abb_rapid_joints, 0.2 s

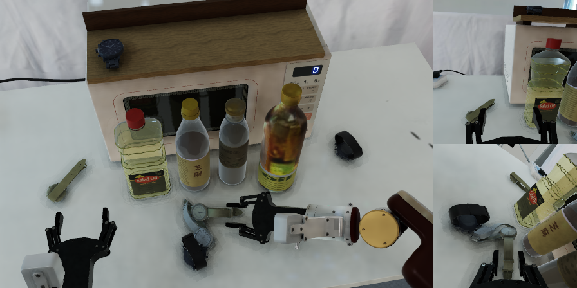R joints 23 25 -33 -75 -8 -18 39, 519 -17 47, 42 84 -34, 81 -18 56, 30. L joints 16 13 1 -106 -15 -2 0, 515 247 131, 100 -9 -1, -9 -99 6, 72. Camera 110 90 833, 59 -11 -80, -18 -98 0
T_ROB_R: MoveAbsJ [23.1,24.8,-32.6,-74.9,-8.4,-17.8,38.9], vmax, fine, tool0;
T_ROB_R: g_MoveTo 30.1;
T_ROB_L: MoveAbsJ [15.6,13.3,1.4,-106.2,-15.2,-2.3,-0.5], vmax, fine, tool0;
T_ROB_L: g_MoveTo 71.6;

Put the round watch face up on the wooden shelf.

T_ROB_R: MoveAbsJ [23.7,23.9,-33.0,-73.8,-8.9,-17.7,38.5], vmax, fine, tool0;
T_ROB_R: g_MoveTo 29.3;
